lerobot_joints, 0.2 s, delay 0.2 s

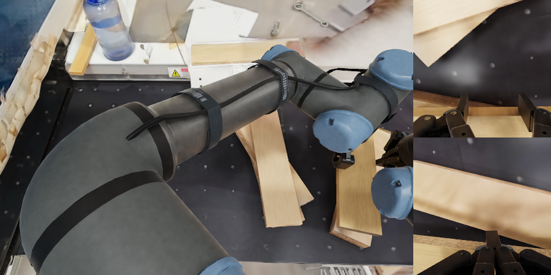R joints -90 -73 -139 -45 92 100, 363 -421 127, 22 3 -98, -96 18 -21, 0. L joints -136 -123 -78 -68 87 -126, 387 -310 121, -2 -5 -100, 98 -19 -1, 57. Camera 73 1 752, 49 3 -87, 4 -100 -2
{"right_j1.pos": -90.1, "right_j2.pos": -72.7, "right_j3.pos": -139.4, "right_j4.pos": -45.1, "right_j5.pos": 91.7, "right_j6.pos": 99.8, "right_grip.pos": 1, "left_j1.pos": -135.9, "left_j2.pos": -123.1, "left_j3.pos": -77.5, "left_j4.pos": -68.2, "left_j5.pos": 87.3, "left_j6.pos": -125.7, "left_grip.pos": 65}

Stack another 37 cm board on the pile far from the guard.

{"right_j1.pos": -98.0, "right_j2.pos": -76.5, "right_j3.pos": -143.1, "right_j4.pos": -37.5, "right_j5.pos": 91.3, "right_j6.pos": 103.7, "right_grip.pos": 0, "left_j1.pos": -139.3, "left_j2.pos": -132.0, "left_j3.pos": -67.6, "left_j4.pos": -69.2, "left_j5.pos": 86.7, "left_j6.pos": -117.2, "left_grip.pos": 66}
